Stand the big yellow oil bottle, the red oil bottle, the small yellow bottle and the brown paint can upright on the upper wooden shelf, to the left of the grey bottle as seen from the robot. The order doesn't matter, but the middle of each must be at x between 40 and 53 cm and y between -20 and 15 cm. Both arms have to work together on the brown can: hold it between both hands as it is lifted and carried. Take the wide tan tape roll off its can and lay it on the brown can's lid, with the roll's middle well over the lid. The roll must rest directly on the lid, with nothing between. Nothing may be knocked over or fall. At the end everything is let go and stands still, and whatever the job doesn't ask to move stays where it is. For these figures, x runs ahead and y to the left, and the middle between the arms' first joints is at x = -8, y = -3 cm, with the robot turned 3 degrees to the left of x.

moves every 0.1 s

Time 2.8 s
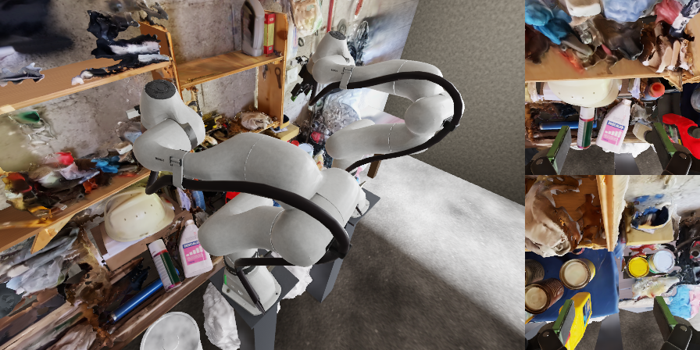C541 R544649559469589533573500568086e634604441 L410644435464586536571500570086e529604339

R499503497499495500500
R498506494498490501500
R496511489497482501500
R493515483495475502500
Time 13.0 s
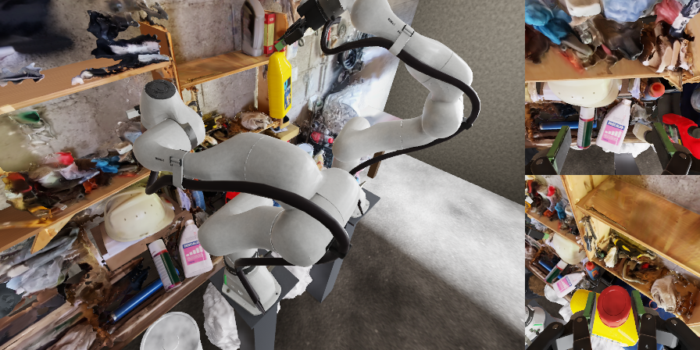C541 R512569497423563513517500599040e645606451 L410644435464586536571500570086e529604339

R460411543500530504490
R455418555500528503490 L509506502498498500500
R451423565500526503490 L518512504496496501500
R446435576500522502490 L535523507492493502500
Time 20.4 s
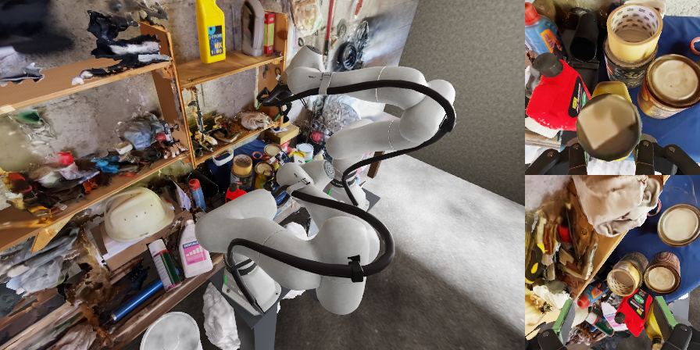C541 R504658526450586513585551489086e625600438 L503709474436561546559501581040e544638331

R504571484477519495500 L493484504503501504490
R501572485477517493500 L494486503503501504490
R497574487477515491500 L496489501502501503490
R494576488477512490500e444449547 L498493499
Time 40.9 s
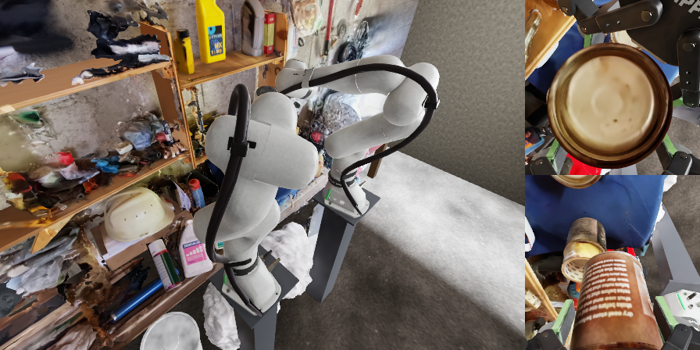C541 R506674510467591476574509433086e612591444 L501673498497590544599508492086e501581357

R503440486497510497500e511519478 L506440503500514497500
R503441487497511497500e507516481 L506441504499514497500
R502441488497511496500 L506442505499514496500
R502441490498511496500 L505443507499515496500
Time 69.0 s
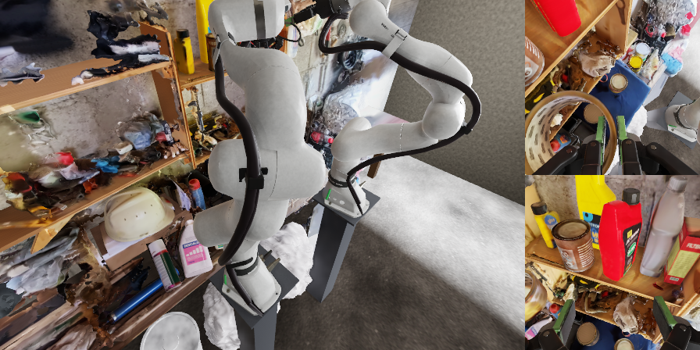C541 R523560530417542537541500591085e649611450 L501579495505582557599502489012e503584353

L460432546496505500490
L451443556496504500490
L444458564496502500490
L440469567497500501490
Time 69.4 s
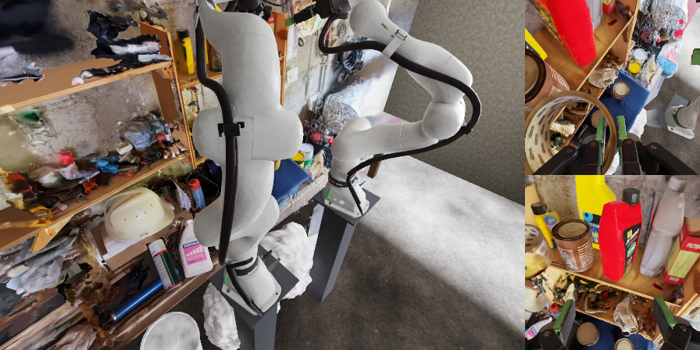C541 R523560530417542537541500591085e649611450 L492562507509583556599500483012e493577372

L440478565
L443484561
L448492553
L451497547
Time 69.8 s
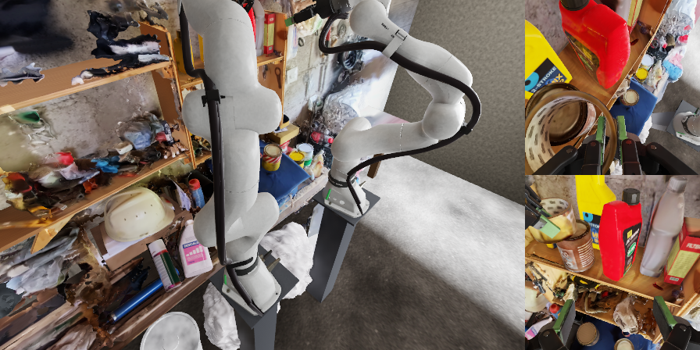C541 R523560530417542537541500591085e649611450 L479558522510583555598500482012e484577392

L461506535
L470513525
L478518514499498502490
L483519507499497503490
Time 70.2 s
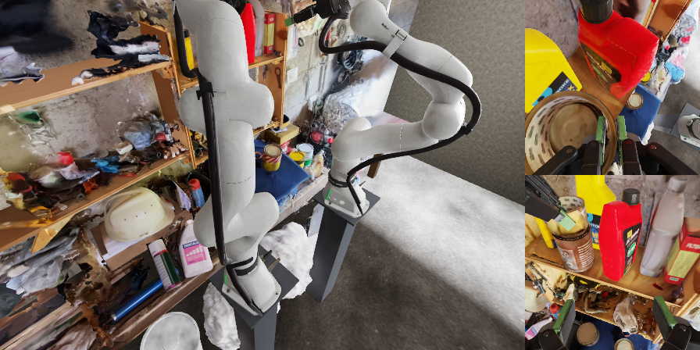C541 R523560530417542537541500591085e649611450 L474561529511584554598499482012e480578400

L485518504500497503490
L486519502500497502490
L486516499500497502490
L487512498500497502490
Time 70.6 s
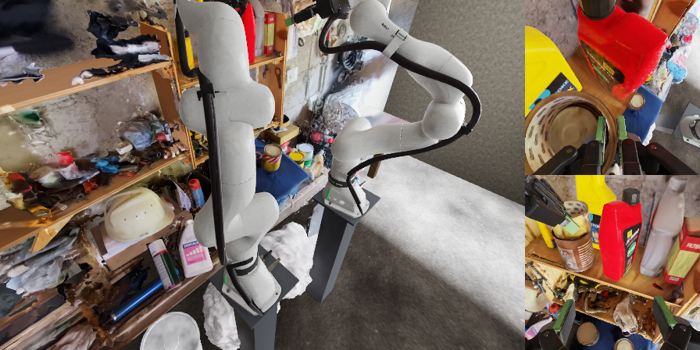C541 R523560530417542537541500591085e649611450 L474564530510584554598499482012e481578399

L487509497500497502490
L487507498500497502490
L487506499
L486506500
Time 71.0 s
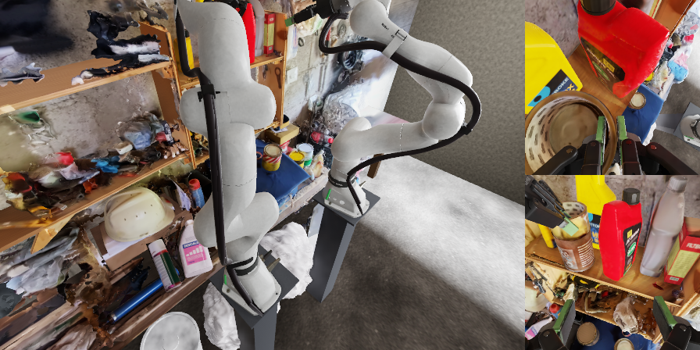C541 R523560530417542537541500591085e649611450 L473565530510584554598500483012e481578397

L488506500
L491504500
L495503499
L497503499
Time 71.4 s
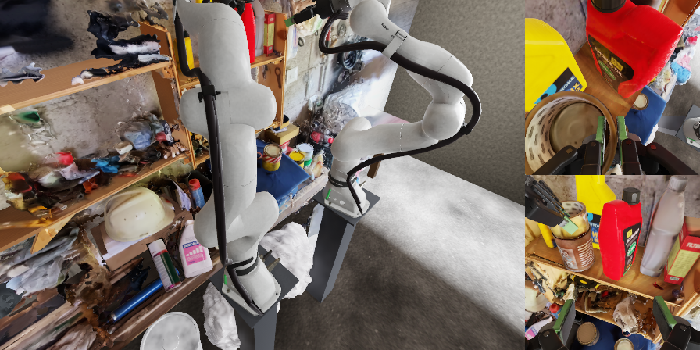C541 R523560530417542537541500591085e650611450 L471565530508583555599501484012e481578396

L497503500
L497503500
L497503500
L497503500
L497503500
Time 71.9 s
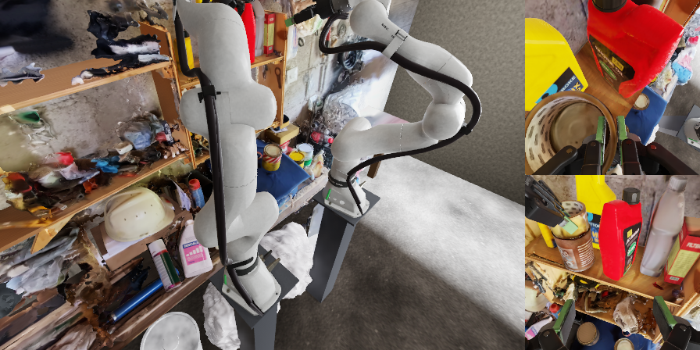C541 R523560530417542537541500591085e650611450 L471565530508583555599501484012e481577396

L498503500
L498503500
L498503500
L499503500
L499503500
L499503500
L499503500
L499503500
L499503500
L499500500499500500519
L499498500499500500519
